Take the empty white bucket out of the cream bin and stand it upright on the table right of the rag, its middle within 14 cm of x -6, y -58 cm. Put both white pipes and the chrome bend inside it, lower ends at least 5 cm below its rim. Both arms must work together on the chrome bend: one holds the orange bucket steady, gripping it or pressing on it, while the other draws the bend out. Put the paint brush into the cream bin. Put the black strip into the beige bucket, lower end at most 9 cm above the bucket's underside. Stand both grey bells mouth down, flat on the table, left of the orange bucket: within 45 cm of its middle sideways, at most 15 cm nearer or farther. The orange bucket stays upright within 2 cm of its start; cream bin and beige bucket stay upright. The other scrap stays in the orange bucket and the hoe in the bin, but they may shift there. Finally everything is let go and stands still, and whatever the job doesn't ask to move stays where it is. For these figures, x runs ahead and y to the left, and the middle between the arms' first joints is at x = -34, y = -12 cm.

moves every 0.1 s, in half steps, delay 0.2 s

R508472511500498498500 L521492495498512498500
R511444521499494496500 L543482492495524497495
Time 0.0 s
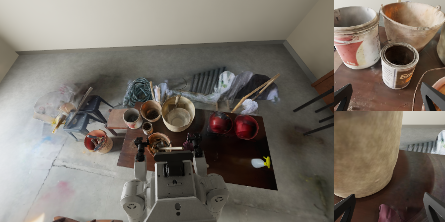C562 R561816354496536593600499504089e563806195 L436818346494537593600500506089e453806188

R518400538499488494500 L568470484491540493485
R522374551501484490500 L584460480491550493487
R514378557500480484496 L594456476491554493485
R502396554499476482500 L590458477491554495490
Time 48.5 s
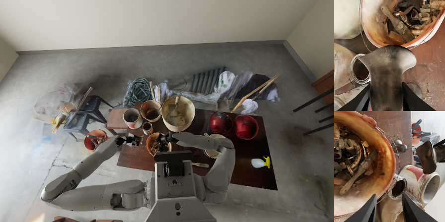C562 R474795329442581511424442529034e610775307 L430802334550582528475545414038e346719235

R511550523478542475500 L494576473508508539490
R509548523478540477505e457518510 L493570477507506537490
R512546525480540475505e457514512 L495568477507506535490
R509548523480538477500 L497566476509506535490
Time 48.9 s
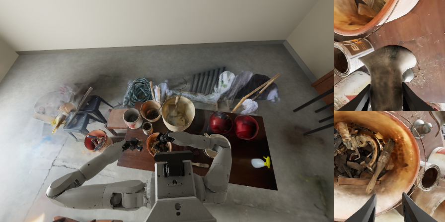C562 R478805333462592511428463559034e603778309 L425818329524592532457539419038e346726236

R507548521483536480500 L497564476509506535490
R507566517488526486500 L497562478507506533490
R504580516492518489500 L497560480507504531490
R503572508495510495500 L497560482509504531490e522570499
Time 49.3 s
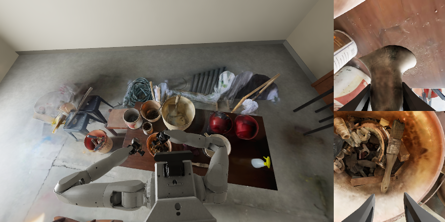C562 R480815337479598506442482580038e596780310 L422830325499593537444530423038e349736238

R501560494495504497500 L493560483507504531490e524570497
R499530492 L493566477507506533490
R498510498 L496568474507506531490
L499564478506504525490
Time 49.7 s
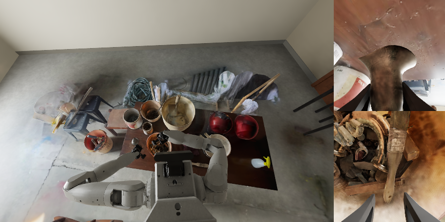C562 R481827338483598504447487584038e594783308 L419841322479588543435520427038e353748238

L498560488505502523490
L499550496504500514490
L506542499
Re497508492 L504522499
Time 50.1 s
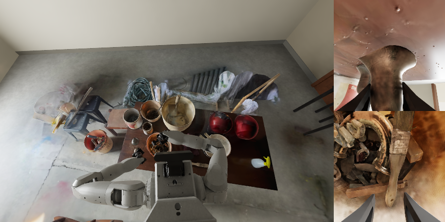C562 R481828338483599504447488584038e594784308 L418854318464580547430510429038e357759238

Re497508492 L500506500
R499502496
R501504492
hold
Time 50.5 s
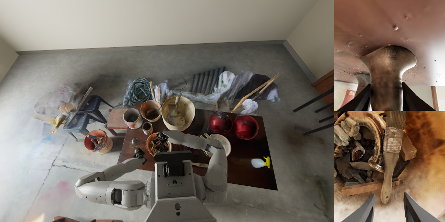C562 R480827339483598506447486584038e594785307 L418858318463580547430509429038e359762239

hold
hold
hold
hold
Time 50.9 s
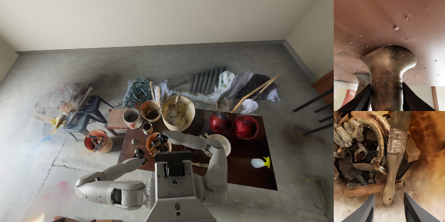C562 R481828338483598505447487584038e594785307 L418858318463580547430509429038e359762239

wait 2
R499522506502492500500 L500500500500500500521
R495542511504484499500 L500500502500500500521
R495550511504486499500 L500500500500502500520
R496550503500490498500
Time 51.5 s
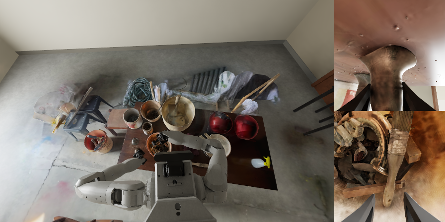C562 R480829339483598505444486582038e593785307 L418858318463580547430509429046e359762239

R494540503 L510478484
R494532503 L520456471498498498500
R496518501500500500463 L536430454496496488500
R498508500500498500463 L542422443495494479500
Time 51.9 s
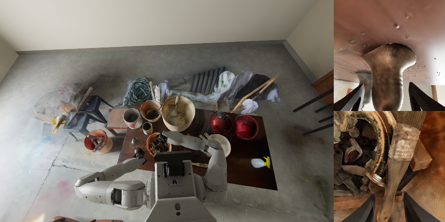C562 R480838341483598505439486578038e592787305 L419855317463580547430510429057e358761238

R498500500500498500477 L541420435491492469495
R501500506502500500484e499508490 L535422436489490463495
R503500506502502500484e499508490 L532428441489490463493
R500504500500500500484 L530434445491490465500
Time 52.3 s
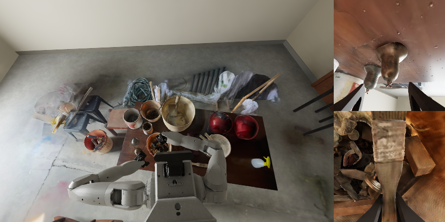C562 R479840340483598504438486577017e591788304 L429841306477588542437519425054e354751235

R500480502 L534444453491490467500
R500458502 L534448457489490469500
R500434502 L540452470491490467500
R499418506 L543456476491490467500
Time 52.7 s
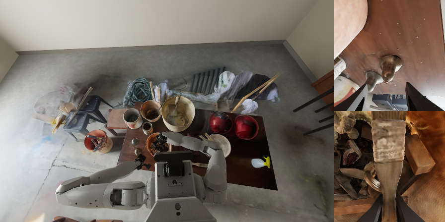C562 R479839340484599504438487577017e591788304 L437828296498594534449529419049e349736232

R500410512 L548464483489490467494
R502410512 L555466490489490463494
R499430508 L569468502490490457500
R499448506 L576468509489488455500
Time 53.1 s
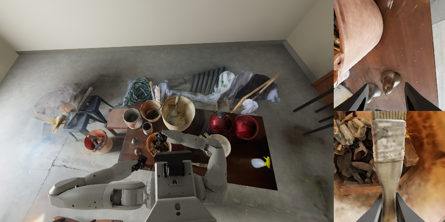C562 R479825339484599503438487577017e591784309 L447820292519594528464533413045e347728231

R500474502e509476521 L571472516492488459500
R502490502e511478517 L571476516493490463500
R503492508 L552484513494494473500
R503490510 L538488511497496480500
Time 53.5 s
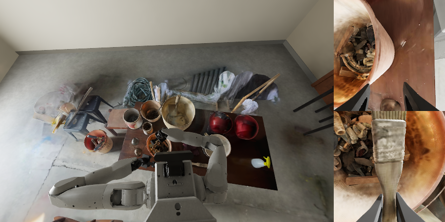C562 R478817339483599503437487577017e592780313 L462814292544586524482535408043e347729232

R501492506 L517494508499498490500
R501494504 L505498503
R500496502
Le501506494
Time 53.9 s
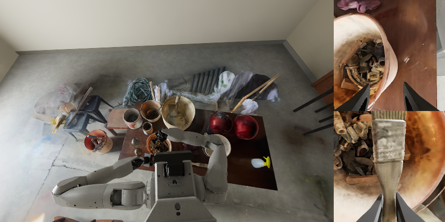C562 R479817339483599504438487577017e592778314 L468812294553582523489534407043e348733233

Le501508494
L503504492
L504508485
hold
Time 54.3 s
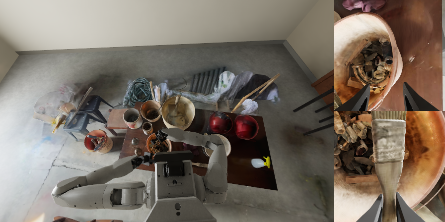C562 R479816340483598504438486577017e592778314 L467811295553581524489535407043e348733232

L500492514
L499498506
L500500500
hold
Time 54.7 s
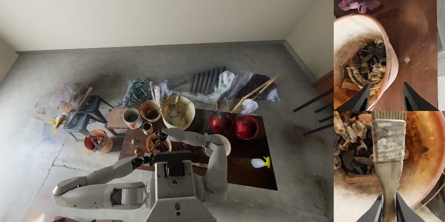C562 R479816340483598504438486577017e592778314 L468812294554581523489534407043e348734232

hold
hold
R516476502
R533454501500500498490
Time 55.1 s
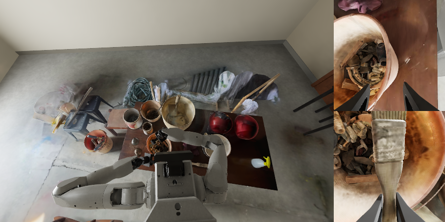C562 R479816340483598504438486577017e593778314 L468812294554581523489534407043e348734232

R559420514501502494490
R572398526503502492490e559408544
R572400538503502490490e558394548
R572406550504502487490e551390547
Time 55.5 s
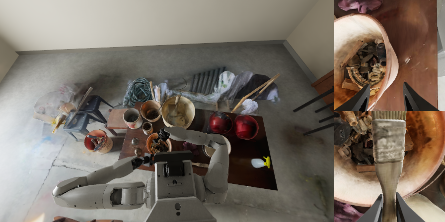C562 R486807339486599503438489577017e598772316 L468812294554581523489534407043e348734232

R566422551504502485490e542398538
R558434552504502487490e535408531
R550448553502502488490
R546456554500502488490
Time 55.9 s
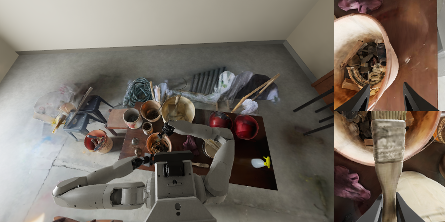C562 R498792346493600504438493578017e606755324 L468812294554581523489534407043e348734232

R543466556500502488490e515426522
R540470555500502488490e513418522
R544464566502502484490e508414525
R544454582506504485490
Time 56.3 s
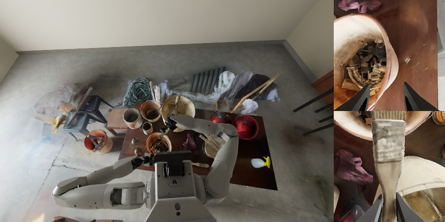C562 R506785354502600502438499579017e609743327 L468812294554581523489534407043e348734232

R542458581504502485490
R541470571500502484490e495430519
R546484578499502480490e489424520
R552480593501502478490e481424523
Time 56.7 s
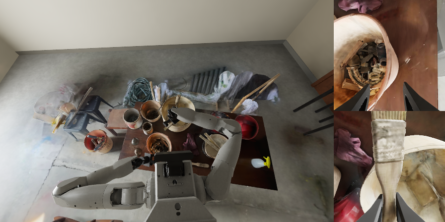C562 R515778368512599504440504580017e610730331 L468812294554581523489534407043e348734232

R548486620505504477490
R546510623503504477490
R529564601501502480490
R517610574497500482490e440534521
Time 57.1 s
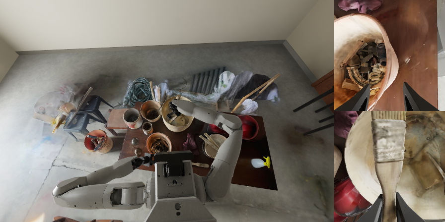C562 R526777388527596504443513581017e606721335 L468812294554581523489534407043e348734232

R497632549497500490490e440556515
R487636534495500495490
R482638527497500496490
R481640525
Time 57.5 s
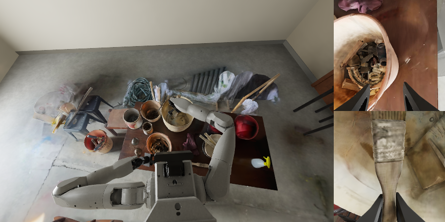C562 R530797403537593503446518582017e596726338 L468812294554581523489534407043e348734232

R481642519497498496490e430602490
R481642519495498495490e421608483
R482636515e420600481
R481630509
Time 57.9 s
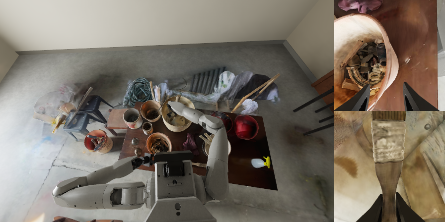C562 R527821410539592504446519582017e584741338 L468812294554581523489534407043e348734232

R483598496
R488566498
R492542501e469540484
R497534505e473538484
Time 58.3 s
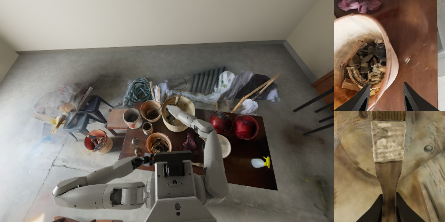C562 R525843411540592502446522582017e572755335 L468812294554581523489534407043e348734232

R497530494
R502526486
R499510492
hold
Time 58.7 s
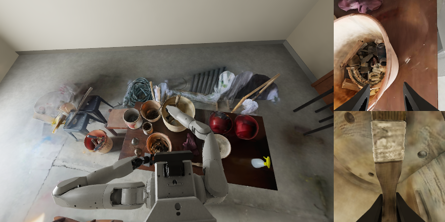C562 R524848413539592503447521582017e568760333 L468812294554581523489534407043e348734232

hold
hold
R496498503
R498498502
hold
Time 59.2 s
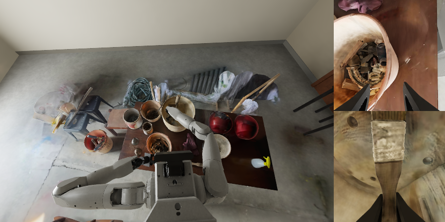C562 R525849412540592502446522582017e568761332 L468812294554581523489534407043e348734232

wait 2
R502500500502500498518 L513524506
R500500500502500498518 L526546510
R500500500500500500517 L536558513
L538558509
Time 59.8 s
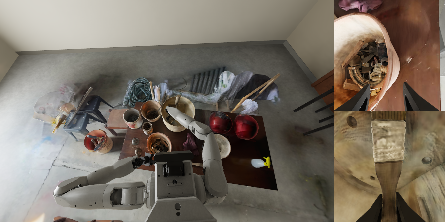C562 R525849412540592502446522581024e568761333 L469814296553581524488535407043e349737232

R493474497 L530548512
R487448496 L526542510
R487414494 L515522506500498500460
R497394492503502504500 L506508501500498500460
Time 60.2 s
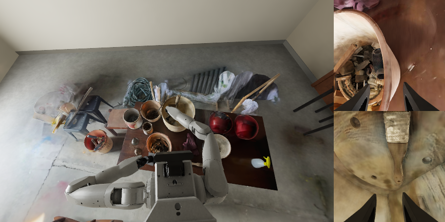C562 R523847411541591502446523581034e569760333 L475825298554581524489535407043e354752233

R516384484503504506500 L500500500500500500472
R529382478503504506500 L495502497498500500486
R534380469501502506500 L496502499498500500486
R533376465501502508500 L496502499498500500486
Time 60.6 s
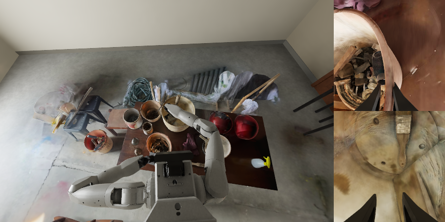C562 R521826407538592502445521581034e579751335 L476827299554581525489536407015e356756233

R521376452502502514500
R514380441503502518500e590418493 L498502498
R501402425501504522507e587424485 L497502496
R491406412502504528507e586436477 L497502496
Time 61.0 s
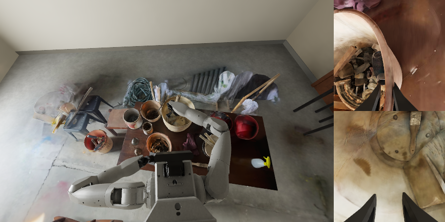C562 R525803398531595502445516582034e595741335 L476827299554581525489536407015e356756233

R473424401503504536507
R467450398503506538500
R459482383500506538505e566514456
R452506367496506541500e560532451
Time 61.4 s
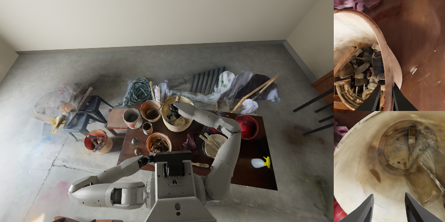C562 R519784382509599504445501584042e610732330 L476827299554581524489536407015e356756233

R452512382497504537505
R457512397499504535500
R459524411498504531500
R461534413496504527500
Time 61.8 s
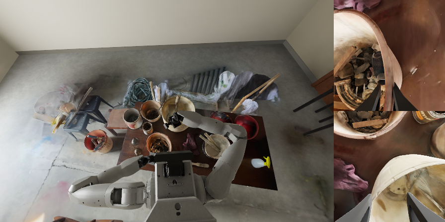C562 R508782359481598505450485585047e621738322 L476827299554581524489536407015e356756233

R463544425495504523500
R462550431495502521500
R461556439497502519505
R459564443497502519505
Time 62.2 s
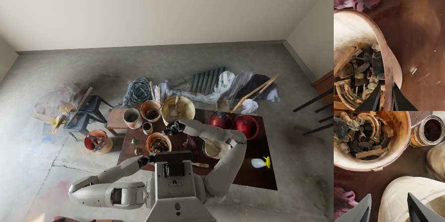C562 R499787345462592506455476586047e624750314 L476827299554581524489536407015e356756233

R456580450496502517500
R453594452496502515500
R448610461496500513500e469588452
R449626471495500509500e463588451
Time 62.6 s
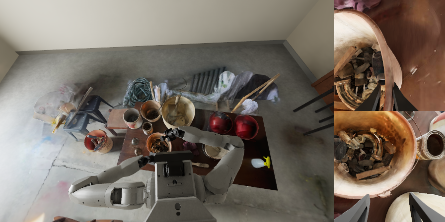C562 R492799337451587508461470587051e623763307 L476827299554581524489536407015e356756233

R452626477495500509500
R457614480495500507500
R473578482
R483550492498500502500
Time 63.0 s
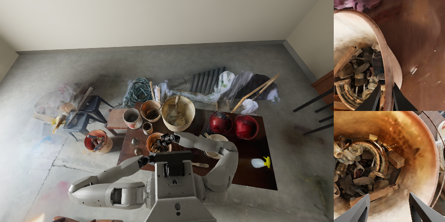C562 R482821334445583508464468588051e617777300 L476827299554581524489536407015e356756233

R488518500
R494506499
hold
hold
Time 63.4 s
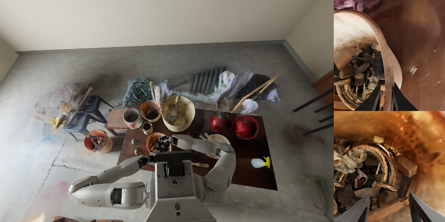C562 R479830332444583506464469588051e613781297 L476827299554581524489536407015e356756233

hold
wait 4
R490522501
R478542503
R472550502
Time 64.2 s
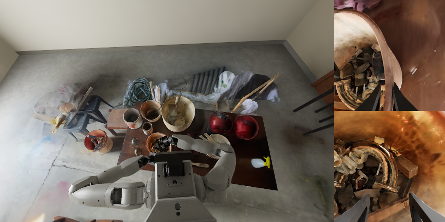C562 R479830332444583506464469588051e613782297 L476827299554581524489536407015e356756233

R471544492
R475536496
R478534501
R480532501
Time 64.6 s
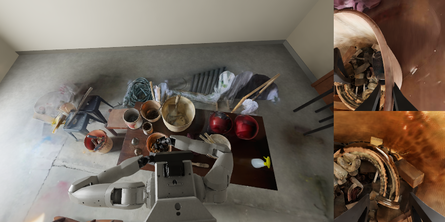C562 R474838333444583507464469588051e608785297 L476827299554581524489536407015e356756233

R482530501
R488516498500498500460
R496506499502498500460
R500500500502500500462
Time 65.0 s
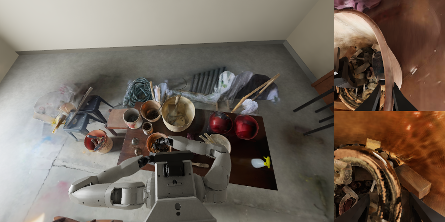C562 R470844333444583507464469588045e604788297 L476827299554581524489536407015e356756233

R502500502502500500469
R502500502502500500469
R500500502500500500469
R501492508508500501490
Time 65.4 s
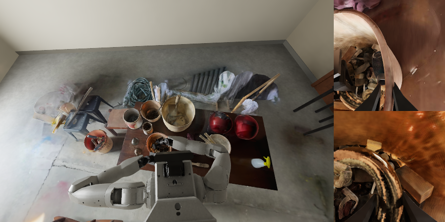C562 R470844333444583507464469588033e603788297 L476827299554581524489536407015e356756233

R504482514514500502490
R506476515519500503490
R508476515517500504490
R511474519518500501490
R514472524520502501490
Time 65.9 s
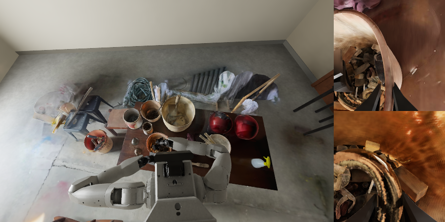C562 R470842333443581513464460584032e605788296 L476827299554580524489536407015e356756233

R518462530527502502490e523494489
R523456533533502503490e528492486
R524440523533504503490
R518430512531502504490
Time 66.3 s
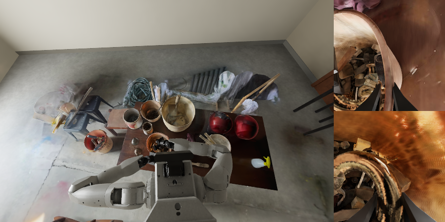C562 R471836336440576525464446576032e608786295 L476827299554580524489536407015e356756233

R508414499517500504490
R505406503508500503490
R501398510
R498394512
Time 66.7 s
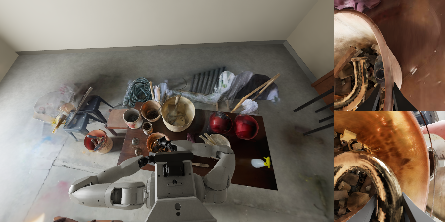C562 R474824337440570538466435567031e613783295 L476827299554580524489536407015e356756233

R499398506e497486521
R499400504e493490519
R499422504
R497448494
